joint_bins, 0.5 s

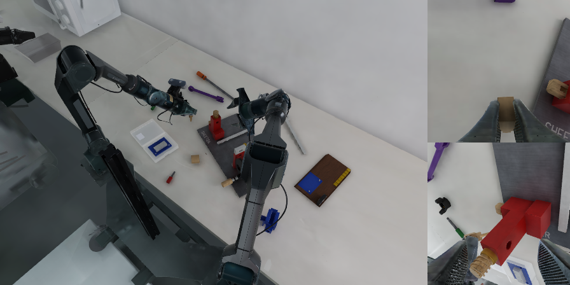R joints 24 132 -108 48 65 31, 402 43 129, -7 67 -74, -43 -69 -59, 59. L joints -11 92 -33 -13 -4 -14, 343 215 75, 61 -15 -78, 12 -96 27, 12. Camera -153 -356 907, 44 39 -81, 67 -75 0

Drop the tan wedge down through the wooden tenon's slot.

128 128 128 128 128 128 153 101 139 128 118 75 180 0
